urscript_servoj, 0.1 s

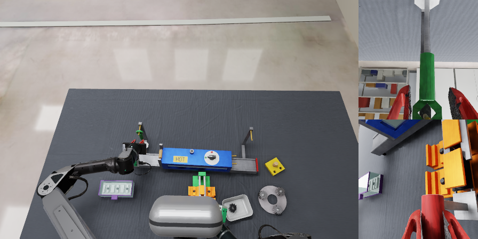R joints -32 136 -16 58 85 -72, 200 -83 128, 68 50 -53, -3 -71 -70, 18. L joints -31 133 -53 57 79 98, 522 219 199, 71 -4 -70, 7 100 1, 29. Camera 62 -3 1261, 48 2 -88, -1 -100 -2
servoj([-0.5501, 2.3724, -0.2825, 1.0156, 1.4883, -1.2624]) # right
rq_move(204) # right
servoj([-0.5388, 2.3136, -0.9222, 0.9895, 1.3832, 1.7036]) # left
rq_move(174) # left

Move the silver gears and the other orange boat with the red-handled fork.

servoj([-0.4984, 2.3656, -0.2923, 1.0538, 1.4903, -1.2316]) # right
rq_move(255) # right
rq_move(171) # left
